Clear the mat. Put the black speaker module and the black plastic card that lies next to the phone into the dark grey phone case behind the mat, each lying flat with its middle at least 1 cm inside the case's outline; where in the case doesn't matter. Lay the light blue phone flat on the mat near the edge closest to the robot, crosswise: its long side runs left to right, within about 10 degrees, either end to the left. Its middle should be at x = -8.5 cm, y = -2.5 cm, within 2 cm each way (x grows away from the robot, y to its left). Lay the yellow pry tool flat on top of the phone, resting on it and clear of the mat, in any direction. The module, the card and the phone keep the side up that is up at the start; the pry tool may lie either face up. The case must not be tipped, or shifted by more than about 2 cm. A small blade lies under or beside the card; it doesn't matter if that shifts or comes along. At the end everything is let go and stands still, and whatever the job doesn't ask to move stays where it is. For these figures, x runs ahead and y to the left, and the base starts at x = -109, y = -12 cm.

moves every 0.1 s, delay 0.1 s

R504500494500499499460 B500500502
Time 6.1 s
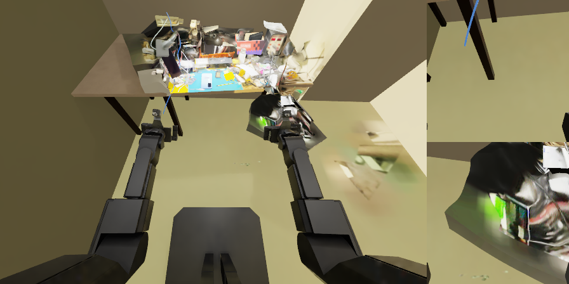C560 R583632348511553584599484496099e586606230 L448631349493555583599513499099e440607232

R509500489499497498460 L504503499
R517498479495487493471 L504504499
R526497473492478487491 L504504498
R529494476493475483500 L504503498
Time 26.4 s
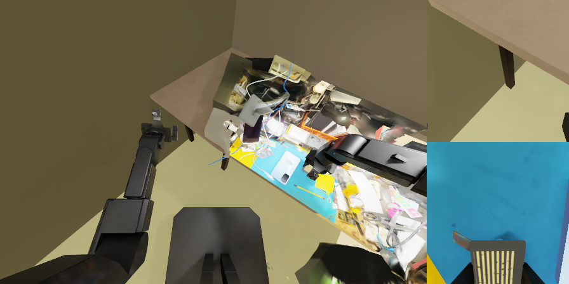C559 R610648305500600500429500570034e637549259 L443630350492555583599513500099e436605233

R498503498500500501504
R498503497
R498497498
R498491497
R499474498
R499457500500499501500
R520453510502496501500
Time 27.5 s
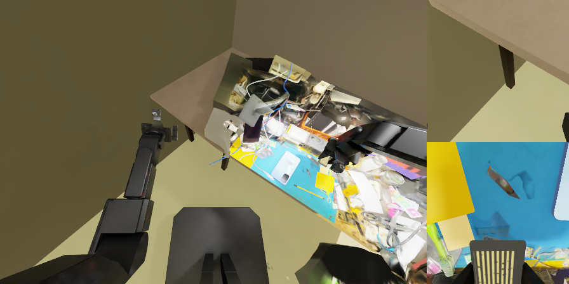C559 R623632310496600499420498560034e642536257 L443630350492555583599513500099e436605233

R570496518500500497500
R558503515501502497500
R546511511501504497500
R521515506
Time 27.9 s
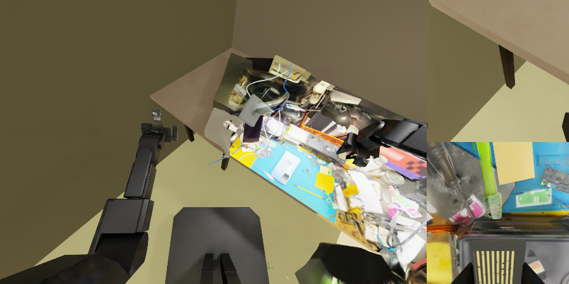C559 R644635316499600499419499559034e642535259 L443630350492555583599513500099e436605233

R507512505
R503505502
R503501500
R503498500
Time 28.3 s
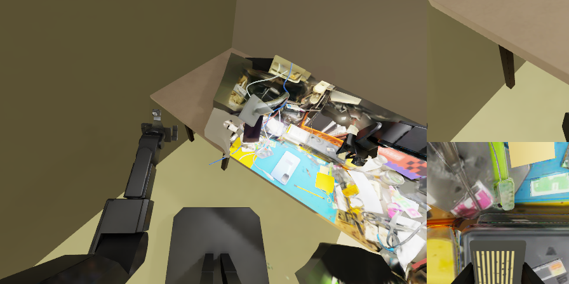C559 R645638317499600499420499560033e640537261 L443630350492555583599513500099e436605233

R502498500
R502498501
R502498501
R501498500
R501498500
R501499501
R501501502
R501504503501500499500
R502505502
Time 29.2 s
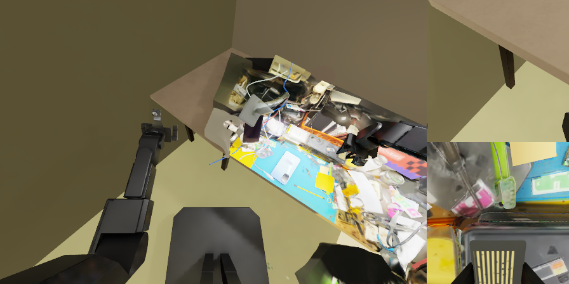C559 R646638318500600500420500560033e640538261 L443630350492555583599513500099e436605233

R498508501
R497507501
R498504501
R499502501500500501514
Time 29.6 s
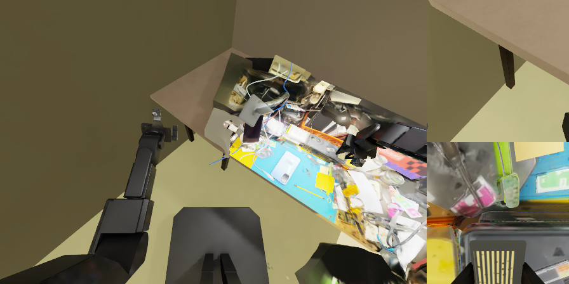C559 R646639318500600500420500560033e640539262 L443630350492555583599513500099e436605233

R499501501500500501511
R499501500500500500506
R498501500
R496495500
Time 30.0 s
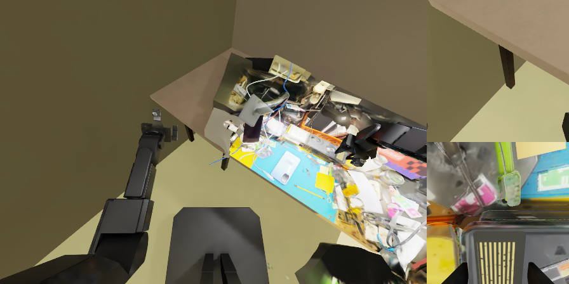C559 R647640318500600500420499560043e640539262 L443630350492555583599513500099e436605233

R496488500
R490479501501509501483
R487472501501519500483
R481475506503525501492
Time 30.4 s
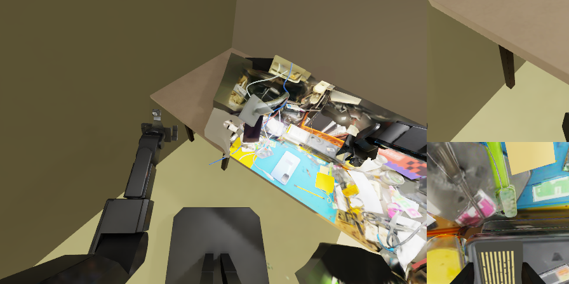C559 R644636315501600497430503572026e640538261 L443630350492555583599513500099e436605233

R476484509503529502500
R476491507502530502500
R472499505502530502500
R472500504502530502500
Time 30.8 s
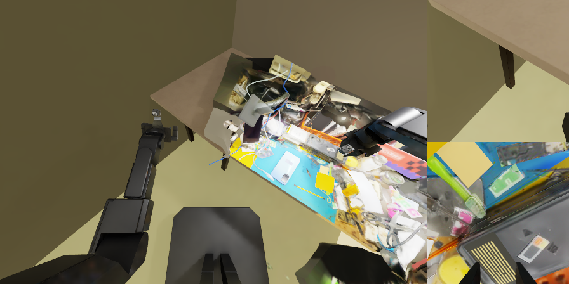C559 R637631316502600499472502596025e640543258 L443630350492555583599513500099e436605233

R475498505502531502500
R477498507503533503500
R478500506504535504500
R477503503504538506500e476550478
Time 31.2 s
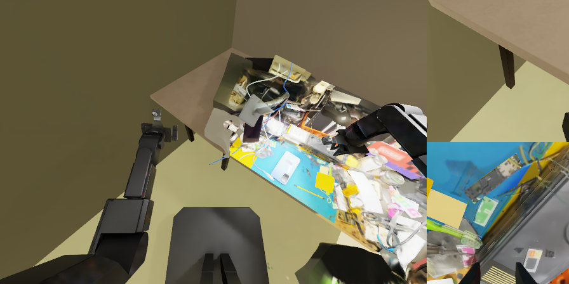C559 R629630318504600500508500600025e635559252 L443630350492555583599513500099e436605233

R487506498501540503500
R493512492497537501500
R487513496500532502500e497509484
R484517502502528501500e495509489
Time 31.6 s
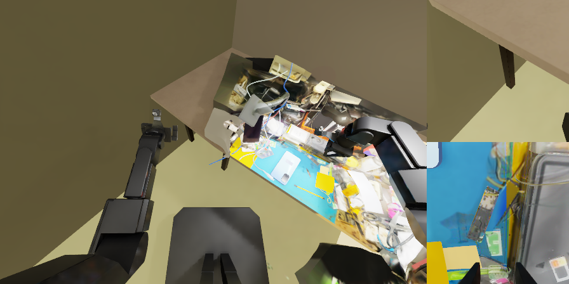C559 R623635318499600500567500574025e628574244 L443630350492555583599513500099e436605233

R490521500501522499500
R493520500500512501500
R493516499
R504505501e505494503
